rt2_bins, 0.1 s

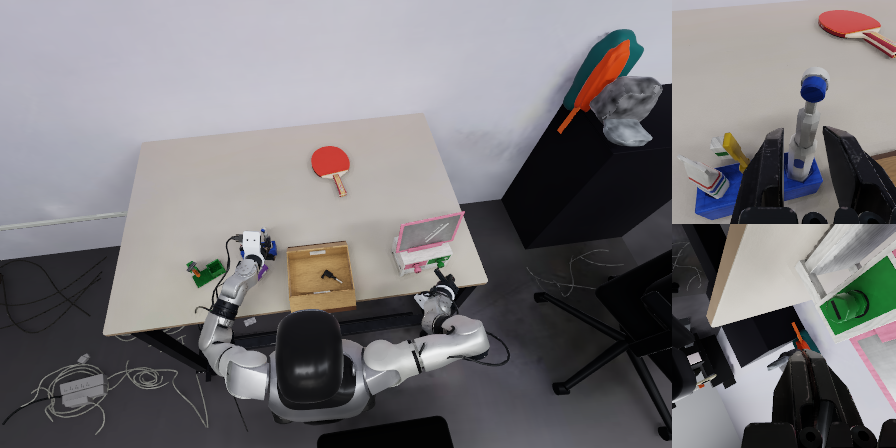R 275 -389 87, 71 -50 -50, 70 57 44, 0. L 426 160 109, 91 -15 -38, -15 -99 3, 25. Camera -134 -40 1051, 54 -2 -84, -5 -100 -1

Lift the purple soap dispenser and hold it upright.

0 128 128 128 128 128 128 255 121 129 134 136 123 127 122
